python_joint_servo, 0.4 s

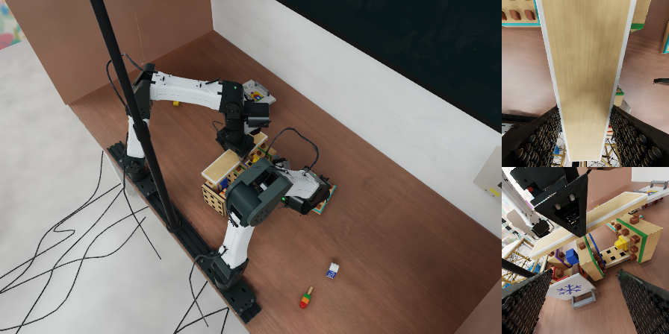R joints -2 104 58 -63 -70 -84, 262 -98 139, -7 94 -33, 91 -7 -41, 90. L joints -41 107 95 -78 0 -51, 262 21 161, 0 0 -100, 15 -99 0, 63. Camera -168 -549 1070, 38 44 -81, 76 -65 0
right.servo_j([-0.034, 1.816, 1.015, -1.091, -1.223, -1.463])
right.gripper.move(0.090)
left.servo_j([-0.722, 1.874, 1.653, -1.363, -0.001, -0.885])
left.gripper.move(0.063)

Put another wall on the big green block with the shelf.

right.servo_j([-0.026, 1.819, 1.018, -1.102, -1.234, -1.469])
right.gripper.move(0.091)
left.servo_j([-0.723, 1.861, 1.649, -1.361, 0.007, -0.874])
left.gripper.move(0.022)
